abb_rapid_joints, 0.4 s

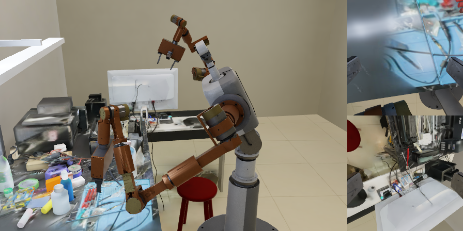R joints 129 16 -38 -114 119 117 -31, 467 -533 467, 41 -2 -91, 91 -3 41, 84. L joints 6 68 -83 -109 -48 148 -48, 648 449 207, 11 -1 -99, -1 -100 1, 84. Base. Camera 340 1473 854, 3 -94 -34, -100 -4 0
T_ROB_R: MoveAbsJ [129.4,16.2,-38.2,-114.3,119.1,116.9,-31.3], vmax, fine, tool0;
T_ROB_R: g_MoveTo 83.9;
T_ROB_L: MoveAbsJ [5.7,67.9,-83.5,-109.0,-48.5,148.2,-48.5], vmax, fine, tool0;
T_ROB_L: g_MoveTo 83.9;
Set_base [0.0,0.0,0.0];

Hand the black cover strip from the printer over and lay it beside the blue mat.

Set_base [17.6,8.8,-0.2];
